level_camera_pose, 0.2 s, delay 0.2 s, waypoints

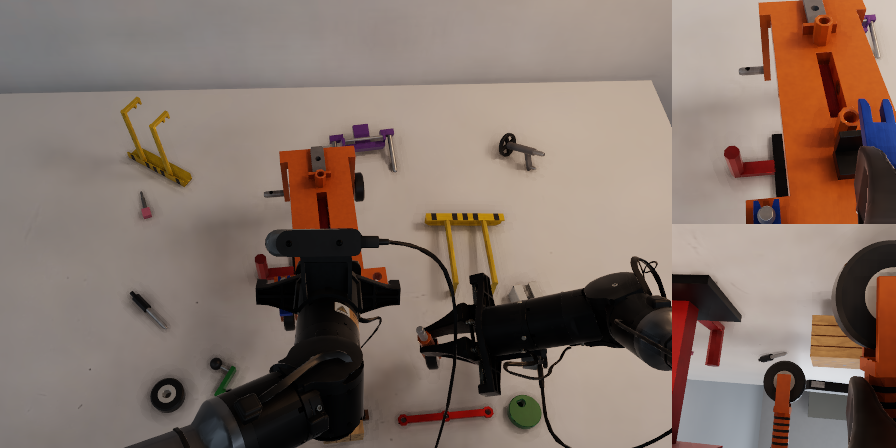R 120 718 283, -80 59 7, -3 8 -100, 16. L -8 594 330, -1 56 83, 100 1 0, 14. Camera 813, 0 84 54, 100 0 0
R530680321420559507497508400016 L498648333499556583600501500014

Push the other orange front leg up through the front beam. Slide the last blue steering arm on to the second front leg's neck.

R525681322410543510489502401000 L507654324504558581600501494000
